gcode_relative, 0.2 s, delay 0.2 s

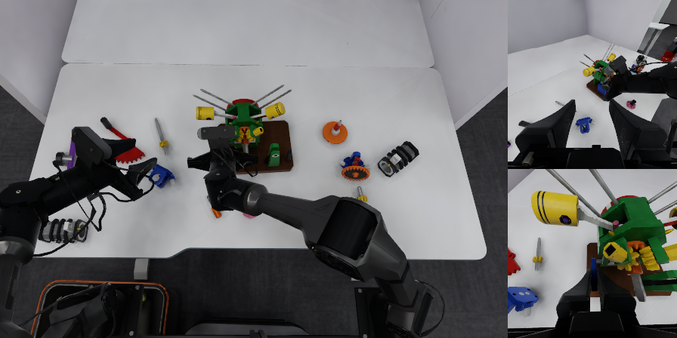R 370 71 91, 72 7 -69, 9 -100 -1, 10. L 286 226 236, 66 -58 -48, -66 -75 0, 57. Camera -1 3 849, 39 -1 -92, 1 -100 2

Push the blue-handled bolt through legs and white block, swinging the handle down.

T1 G91 G1 X0.4 Y-2.4 Z0.0 A0.0 B0.0 C0.0 S0.0
T2 G91 G1 X0.0 Y0.0 Z0.0 A0.0 B0.0 C0.0 S57.8
